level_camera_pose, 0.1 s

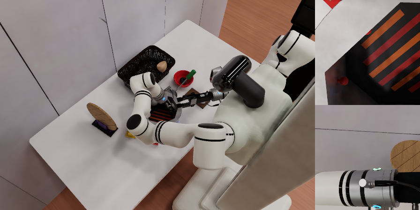R 96 981 619, -97 4 -23, 2 100 6, 51. L 66 1105 670, 37 91 19, -47 0 88, 39. Camera 1202, 0 85 53, 100 0 0
R524745405403504477502600506051 L516776417537591519453500588039

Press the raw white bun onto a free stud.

R531751414403517480511595528052 L517776418537591519453500588000
